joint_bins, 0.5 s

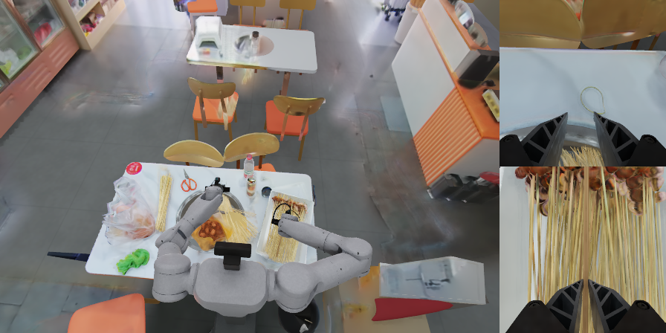R joints -24 -27 -13 -115 125 6 -58, 387 -229 79, 39 -8 -92, -20 -98 0, 4. L joints 54 -70 -43 -63 -63 30 34, 613 156 46, 69 2 -72, 3 -100 0, 28. Camera -169 -43 1407, 57 2 -82, 7 -100 3

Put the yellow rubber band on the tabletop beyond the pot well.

126 128 127 130 125 127 131 55 128 128 128 128 128 128 128 82
